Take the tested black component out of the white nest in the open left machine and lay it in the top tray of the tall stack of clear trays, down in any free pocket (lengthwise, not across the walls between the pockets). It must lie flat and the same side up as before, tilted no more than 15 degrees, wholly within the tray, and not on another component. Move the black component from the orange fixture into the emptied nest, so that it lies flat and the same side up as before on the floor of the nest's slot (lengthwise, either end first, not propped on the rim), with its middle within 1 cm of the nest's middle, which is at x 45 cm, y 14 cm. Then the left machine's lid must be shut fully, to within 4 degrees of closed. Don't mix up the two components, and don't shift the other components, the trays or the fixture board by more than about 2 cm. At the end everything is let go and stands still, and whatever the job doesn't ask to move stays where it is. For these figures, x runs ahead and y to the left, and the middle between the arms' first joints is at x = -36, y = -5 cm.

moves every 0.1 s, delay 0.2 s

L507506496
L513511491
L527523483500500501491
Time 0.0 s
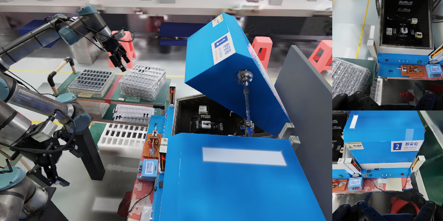C542 R436626331550586496490501401088 L450632486546589495493498400088

L538533476501501502491
L552545467501501502482
L561553460501501502482
L568559455501501502478
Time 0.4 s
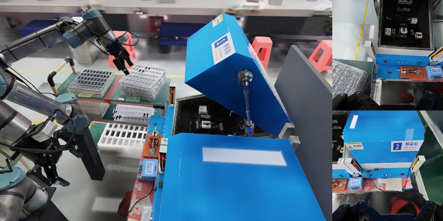C542 R436626331550586496490501401088 L457638482545589495492498400084

L572562452501501503483
L575563451501501503479
L576563450501501503484
L579562452501501503480
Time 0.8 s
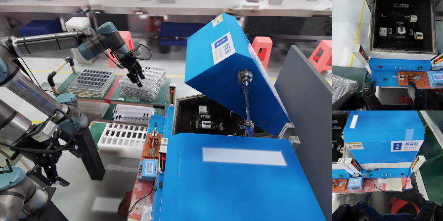C542 R436626331550586496490501401088 L474652472543590495491499400066

L582559453502501503484
L585556456502500503480
L588553459501500504485
L592549462501500504481
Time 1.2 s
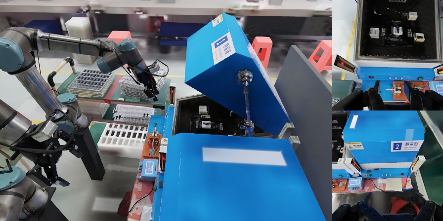C542 R436626331550586496490501401088 L493667461540591496491499400050

L595545465501500505485
L599540470501500505484
L601537473501500505488
L602532478501500505491
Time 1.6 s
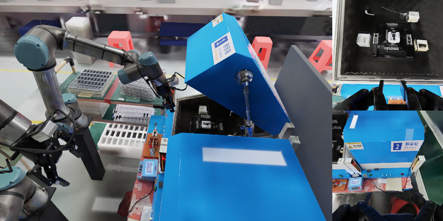C542 R436626331550586496490501401088 L515678452537593496491500400035

L603529481501500505495
L595524485501500504500
L586520488501500503500
L567515492
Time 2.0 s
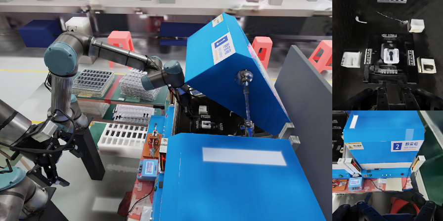C542 R436626331550586496490501401088 L540685447533594497491500400026

L551511494
L532507497
L519504498
L510503499
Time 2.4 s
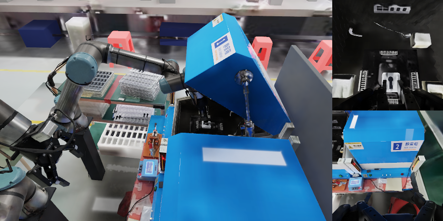C542 R436626331550586496490501401088 L556689445532595497491500400026

L505501499
L502501500
hold
hold
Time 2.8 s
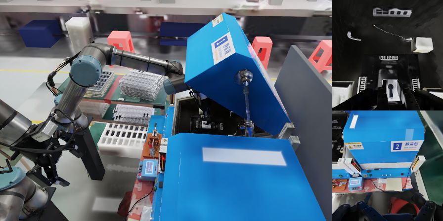C542 R436626331550586496490501401088 L558689445531595497491500400026

hold
L500505501500496501500
L499510501500492501500
L499512501500493501500
L499513501500494500500
L499513500500497500500
L499513500
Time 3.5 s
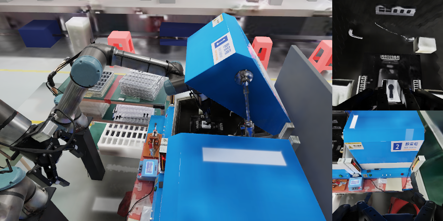C542 R436626331550586496490501401088 L558691445531595499496500400026

L499510500
L500507500
L500504500
L500503500
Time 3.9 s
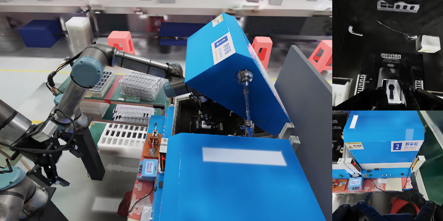C542 R436626331550586496490501401088 L558694445531595499497500400026

hold
hold
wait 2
L500501500500500500474
L499501500500500500474
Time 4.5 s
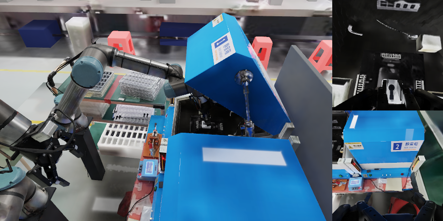C542 R436626331550586496490501401088 L558694445531595499497500400026

L499501500500500500474
hold
L499501500500499501483
L499501500500499501488
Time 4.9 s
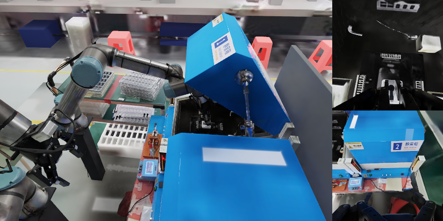C542 R436626331550586496490501401088 L558694445532595499497500400013

L499501500500499501488
L499501500500500501488
hold
hold
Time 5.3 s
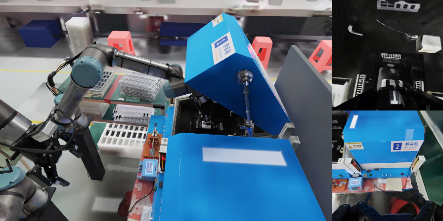C542 R436626331550586496490501401088 L558694445531595499498500400013

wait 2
L499497500
L499494500
L500489500
L500483500
L500484500
L500486500
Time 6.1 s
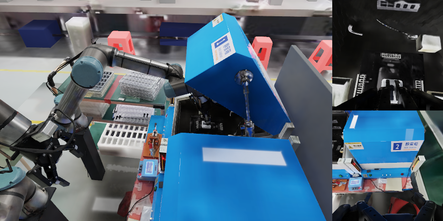C542 R436626331550586496490501401088 L558694445531595499497500400013

L500490500
L501492500
L501495500
L500497500
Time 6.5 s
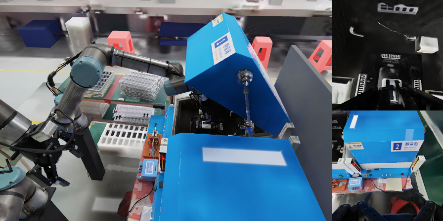C542 R436626331550586496490501401088 L557691445530595499497500400013

hold
hold
hold
hold
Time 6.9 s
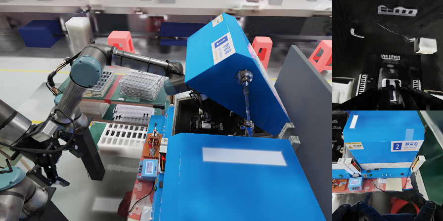C542 R436626331550586496490501401088 L557690445531595499497500400013

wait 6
L491498501
L481496503500501499490
L460492505500503498490
L443488507500504498490
L424484512500502498490
L411480516500500498490
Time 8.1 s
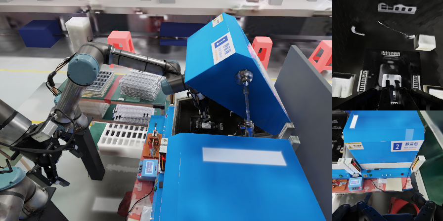C542 R436626331550586496490501401088 L551689446532595499496500400013

L403476523500494498490
L399473529500488498490
L399471536500480499490
L400469543500473500490
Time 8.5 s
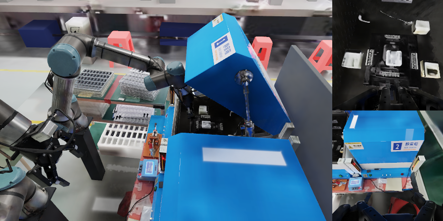C542 R436626331550586496490501401088 L530683450533594499497500400013

L404471552500468501490
L408473560500464501490
L415478571500461501490
L421482579500460501490
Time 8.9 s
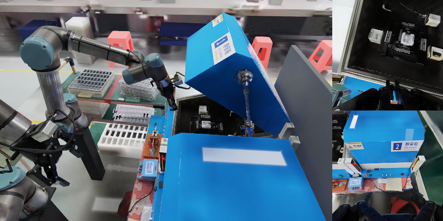C542 R436626331550586496490501401088 L507676461533594506520500402013

L429488588500459501490
L435492593500458502490
L442496598500458502490
L446499601500458501490
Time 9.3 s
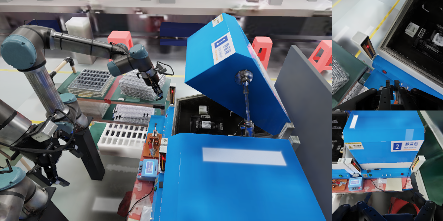C542 R436626331550586496490501401088 L488671480528595516551499414013

L449501602500458501490
L451502603500458501490
L456502594500462501490
L460502585500465501490
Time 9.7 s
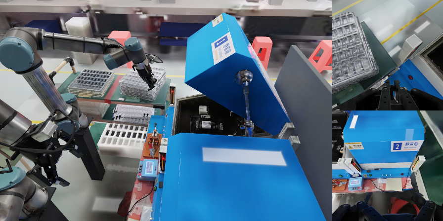C542 R436626331550586496490501401088 L476671505520595524578500437013

L469502567500473501490
L476501551500479501490
L484501533500487501490
L490500520500492500490
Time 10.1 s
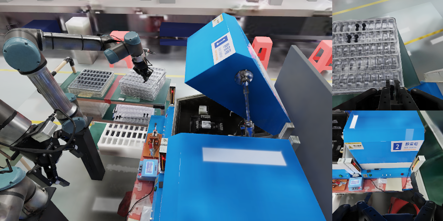C542 R436626331550586496490501401088 L467672524512595529592500460013

L495500511500496500490
L497500506
L499500503
hold
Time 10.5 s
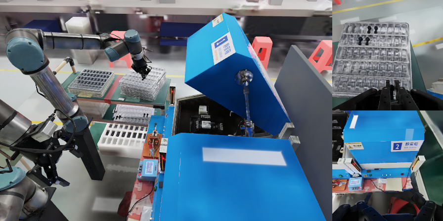C542 R436626331550586496490501401088 L465672528510595529594500466013

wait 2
L502504509
L504507517
L508513529500502500490
L511518539
L511520537
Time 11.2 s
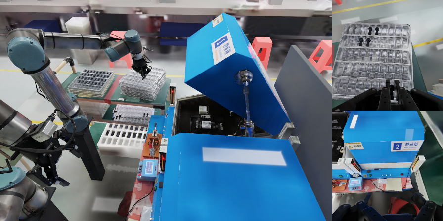C542 R436626331550586496490501401088 L465673531510595529594500467013

L509522533500502500490
L506521522
L504521514
L502519507
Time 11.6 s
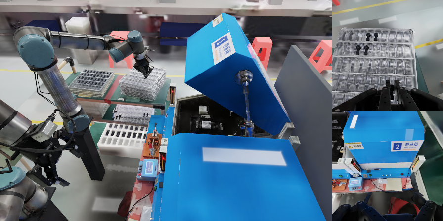C542 R436626331550586496490501401088 L468677540511595529594500465013

L501516503
L500511501
L500508500
L500505500
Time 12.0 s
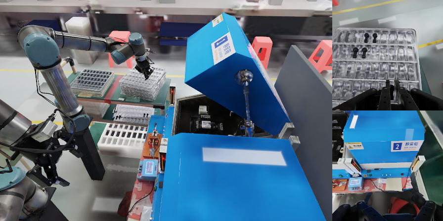C542 R436626331550586496490501401088 L468682542511595529594500465013

L500503500
hold
hold
hold
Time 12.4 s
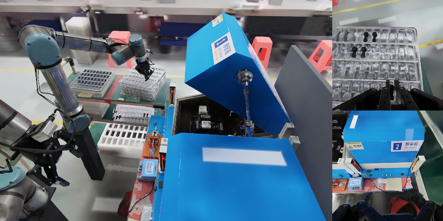C542 R436626331550586496490501401088 L468683542511595529593500464013

hold
L500500500500500500514
L500500500500500500513
L500500500500500500513
L500500500500500500513
L500500500500500500511
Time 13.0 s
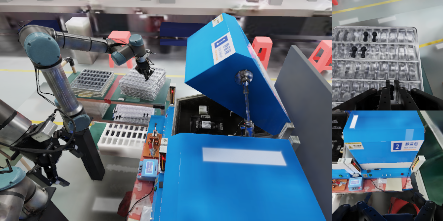C542 R436626331550586496490501401088 L468683542511595529593500464014

hold
hold
hold
L500493500
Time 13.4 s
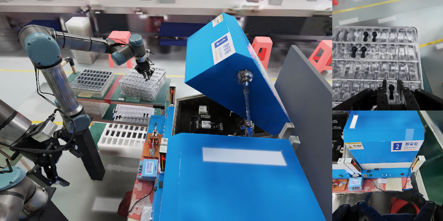C542 R436626331550586496490501401088 L468683542511595529593500464025

L500487500
L501477493
L503468487
L507475465500497500500
L511484444500495500500
L514494425501492500505
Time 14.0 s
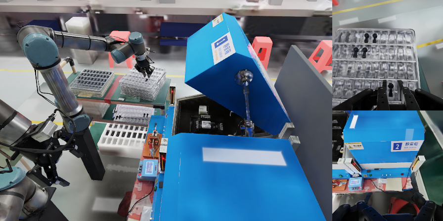C542 R436626331550586496490501401088 L468678539511595528594500465025

L516502412501491500505
L517508405501490500508
L518511401501490500508
L517518400500490500508
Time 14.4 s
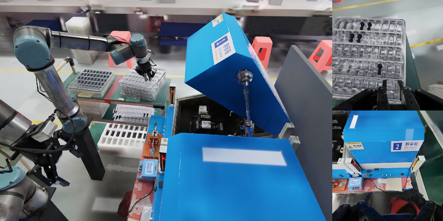C542 R436626331550586496490501401088 L472677521509595529596500471027

L517522400500490500505
L516529402500491500505
L515535403501491500500
L514542406501492500500
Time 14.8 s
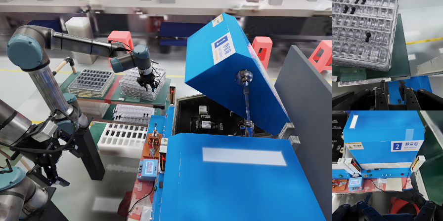C542 R436626331550586496490501401088 L477682497506595530598500479034

L512548408501492500500
L511553413501492500500
L510556416501493500500
L508553426501494500500
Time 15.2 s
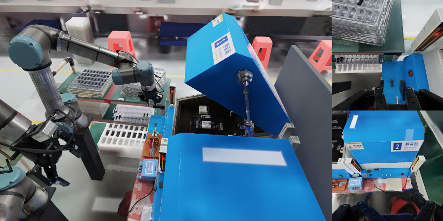C542 R436626331550586496490501401088 L480692474504595530599500486036

L507549435500495500500
L505538450500496500500
L504529463500497500500
L503519476
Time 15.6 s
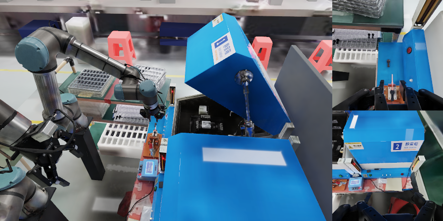C542 R436626331550586496490501401088 L482705457502595531600501491036

L502511486
L502505492
L501502496
L501500497
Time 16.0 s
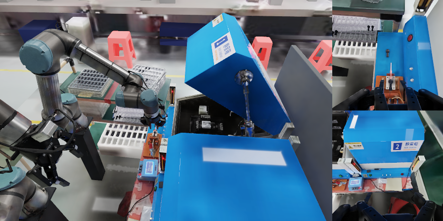C542 R436626331550586496490501401088 L482710452502595531600501492036

L501500498
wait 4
L501507504500501499490
L500515509500502500490
L500521511500502500487
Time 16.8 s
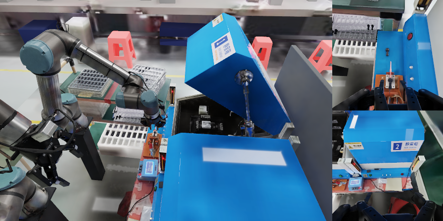C542 R436626331550586496490501401088 L483710451502595531600501492036

L499526513
L499525510500501500491
L499523507
L499520504
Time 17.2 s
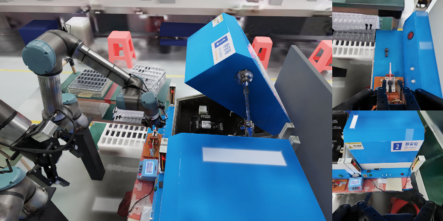C542 R436626331550586496490501401088 L483715454503595531600500491025

L499516503
L499512502
L499508502
L499504501
